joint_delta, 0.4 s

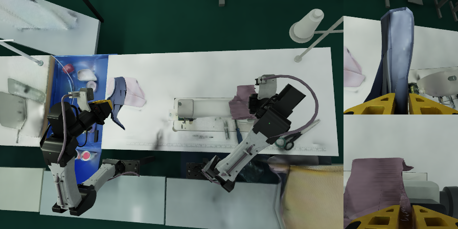R joints -39 99 125 -90 -20 -35, 314 -407 342, 53 3 -85, 3 -100 -1, 8. L joints -5 70 100 -71 21 -16, 281 146 400, 68 -41 -61, -15 -89 43, 9. Camera 137 -209 1151, 13 15 -98, 3 -99 -14

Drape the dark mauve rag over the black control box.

R519540521482600450492 L336498464583391316491
